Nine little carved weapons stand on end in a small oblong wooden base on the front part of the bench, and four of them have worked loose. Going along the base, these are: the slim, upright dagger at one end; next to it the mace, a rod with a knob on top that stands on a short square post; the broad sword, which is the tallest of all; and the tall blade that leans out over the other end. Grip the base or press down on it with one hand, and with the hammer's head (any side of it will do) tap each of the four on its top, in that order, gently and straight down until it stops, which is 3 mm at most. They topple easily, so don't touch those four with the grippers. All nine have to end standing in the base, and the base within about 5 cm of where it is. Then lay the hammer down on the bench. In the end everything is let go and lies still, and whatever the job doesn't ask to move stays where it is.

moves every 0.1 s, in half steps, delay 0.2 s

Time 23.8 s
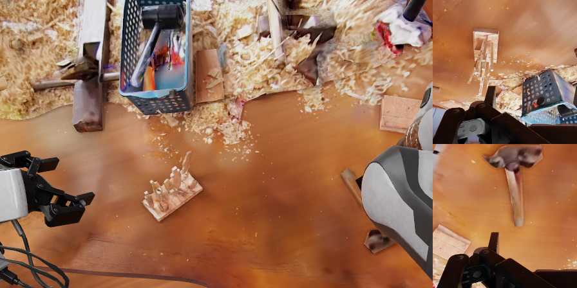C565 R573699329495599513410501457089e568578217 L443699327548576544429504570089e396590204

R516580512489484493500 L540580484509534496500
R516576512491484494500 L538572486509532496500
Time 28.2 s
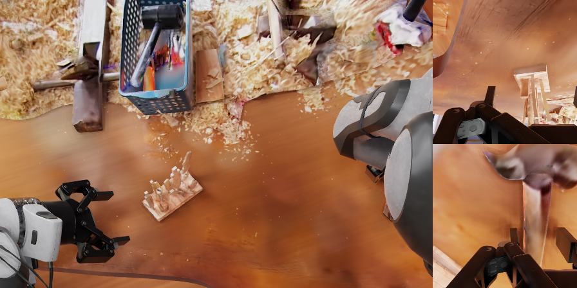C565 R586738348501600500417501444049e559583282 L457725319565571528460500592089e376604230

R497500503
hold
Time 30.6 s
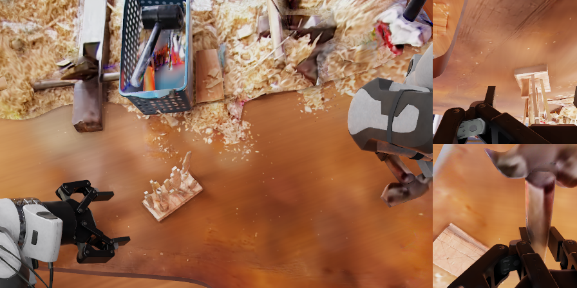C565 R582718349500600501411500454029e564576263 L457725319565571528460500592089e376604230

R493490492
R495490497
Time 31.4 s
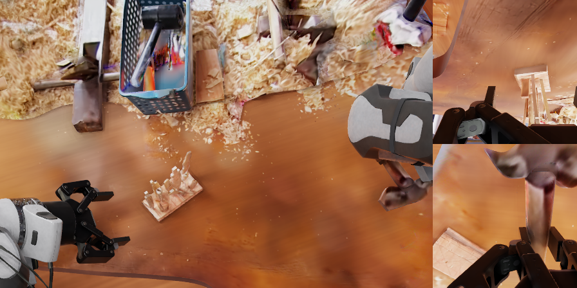C565 R581717348500600500410500456029e564575260 L457725319565571528460500592089e376604229

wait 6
R487484503 L509504506500496500500
R471468502498502500490 L516510510500494500500
R446450504500508500490 L531522519500486500500
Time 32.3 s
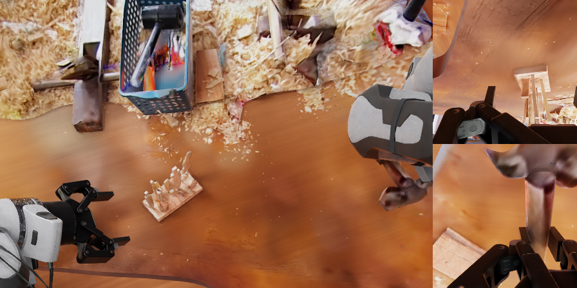C565 R581717347500600500410500456029e564575260 L457725319565571528460500592089e376604230

R425438506502512502490 L546534525498480500500
R412436507503516503490 L553540528498474498495
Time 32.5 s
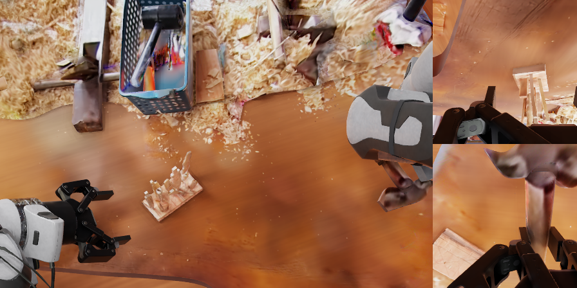C565 R580716347501600499410500457029e564575259 L458725320564571530458499591089e376604231

R407440504502520502490 L557542529499472496495
R422452501502518502490 L548538523497476493500
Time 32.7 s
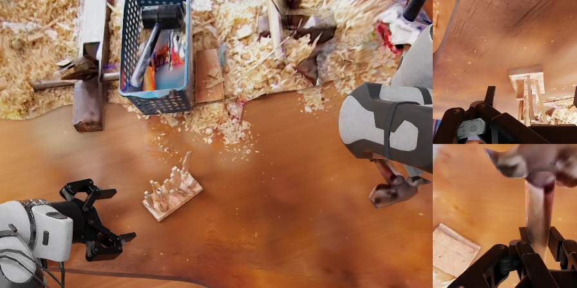C565 R574712348500600499409500459029e565574256 L460727322561572534453498588088e376605237

R422460501502520500490 L543538520497478493495
R418466500502522500490 L536538520497478493495
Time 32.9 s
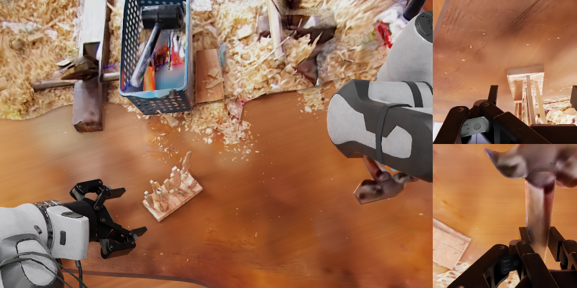C565 R567708348500600500407500464029e565574252 L464729324558572538448497585084e375608245

R418470500500522500490 L530538523497480493500
R410472500500522502490 L528538521497484495494
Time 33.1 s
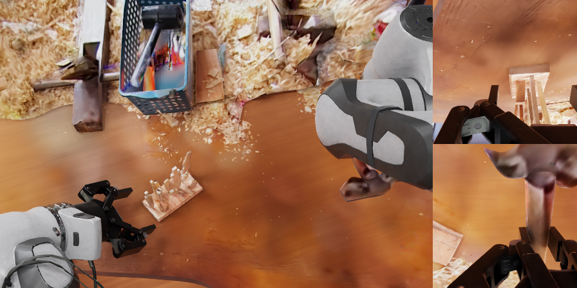C565 R562706348500600500405500468029e565574250 L466730325556571542443497582080e374612252

R407474502500524502490 L524538520495486495494
R403474503502526502490 L521536517495488497500
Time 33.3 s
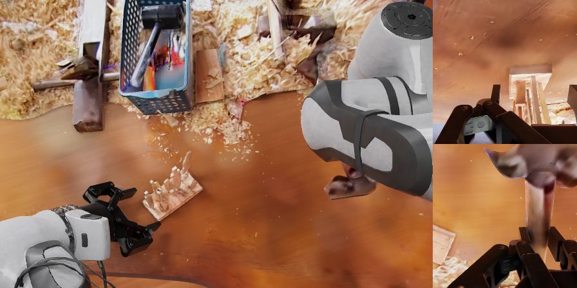C565 R556704348500600500404500473029e564573249 L468731326555571544439497579078e374616257

R397478504501528504490 L515534514497492497493
R393482503499528506490 L512530511497494497493
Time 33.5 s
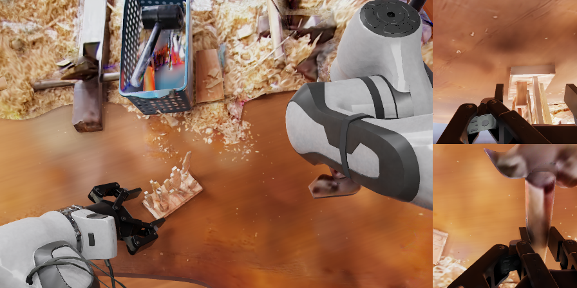C565 R550703348501600501402501479029e563573248 L470732327554570546437498577072e374619261

R391486502499530506490 L508528510496496499494
R419490505499522506490 L506524510
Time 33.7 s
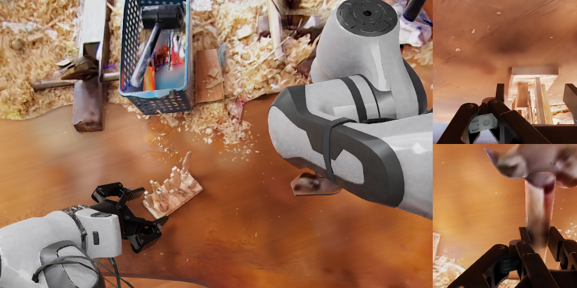C565 R543702348501600501401501485029e562573248 L471733328554570546436499576068e374621263

R419496505497522505490 L505520507
R415500506497524505490 L503518505
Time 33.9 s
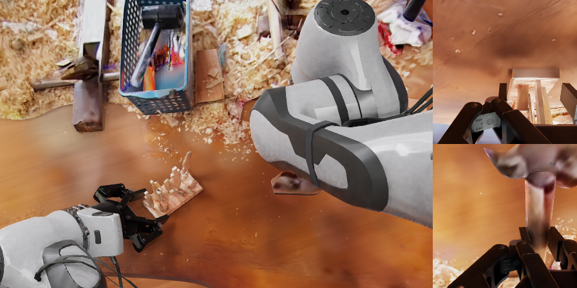C565 R536700347500600502400500491029e561573248 L471734328554571546435500576065e375621264

R400502506497528505490 L501518504
R416504508497522503490 L501518504
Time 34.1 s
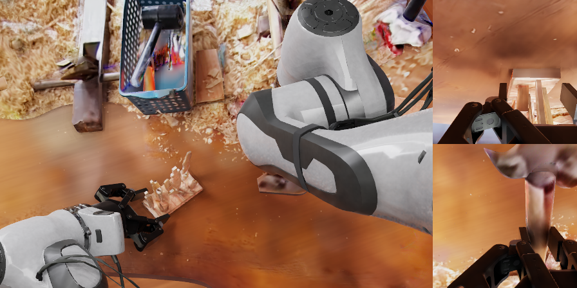C565 R531700347500600502400500496029e560573248 L472734328554571546435500576065e375621265

R410506509497522503490 L501516504
R408506510495524505490 L501510504
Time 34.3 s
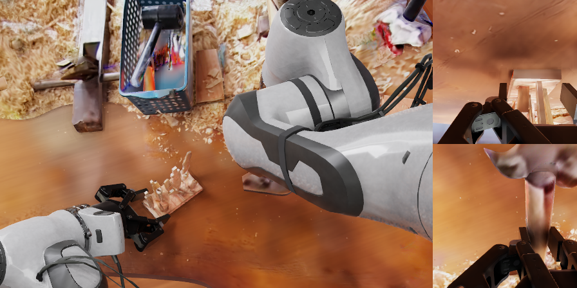C565 R525699347500600503400500502029e559573249 L472735328554571546435501576065e375621266

R395506510497528505490 L501504504
R416506510495522505490
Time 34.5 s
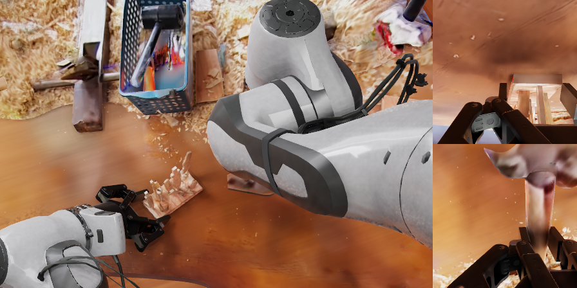C565 R520699347500600503400500507029e558573250 L472736328554571545435501576065e376622267

R412506507495522505490 L498498502e495506495
R408506508495524505490 L496498501
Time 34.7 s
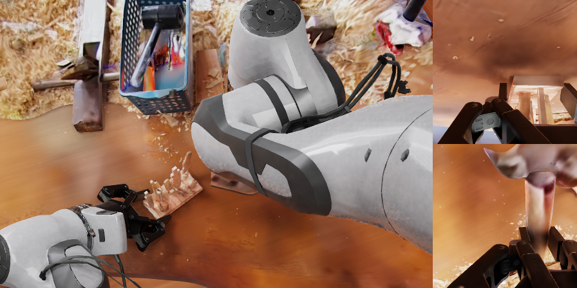C565 R514699347499600503401499513029e556574252 L472737329554571545435501576065e376622268

R402506507495526505490 L496498501
R392506505495528505490 L496498501
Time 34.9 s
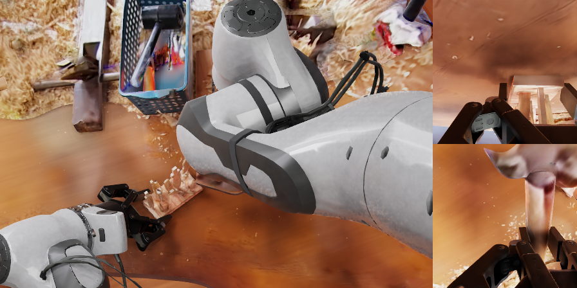C565 R509699348499600503402499518029e554574254 L472737329554571545435501576065e376622268

R387508503495528505490 L496498501
R399508504495526505490 L496498501
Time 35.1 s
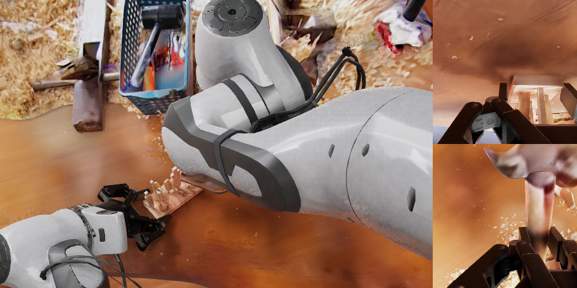C565 R503699348499600504403498524029e552574255 L472737329554571545435501576065e376622268

R398508506495526505490 L496498499
R396508506493526505490
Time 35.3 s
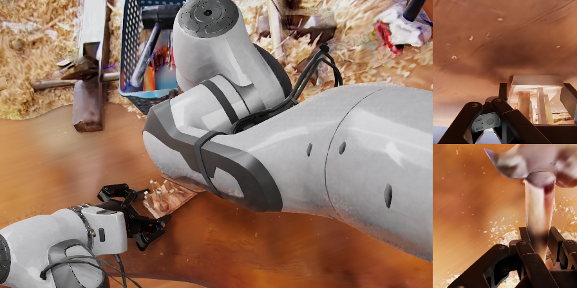C565 R496699348499600504405498530029e550575257 L472737329554571545435501576065e376622268

R419508505493520505490
R421510505493518505490 L500498498502500500460
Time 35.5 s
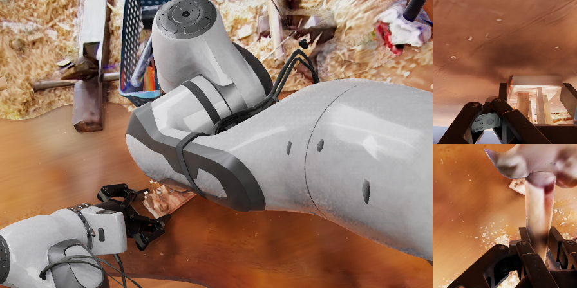C565 R489699348498600504407497536029e548575259 L472737329554571546435501576065e376622268

R423510503495518505490 L500498498502500500460
R438508503495516505490 L502498498502500500460
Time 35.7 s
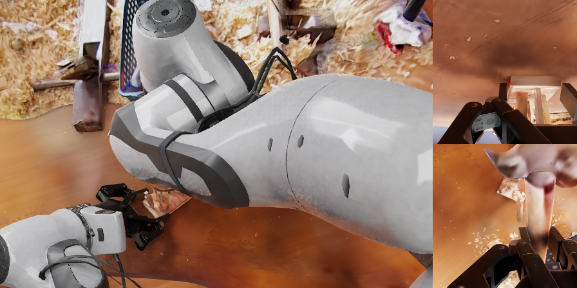C565 R484699348498600504409497540029e546576261 L471737329554571546435501576063e376622267

R442518502495512503490 L500498498502500500460
R449526501495510503490 L502500500502500500460
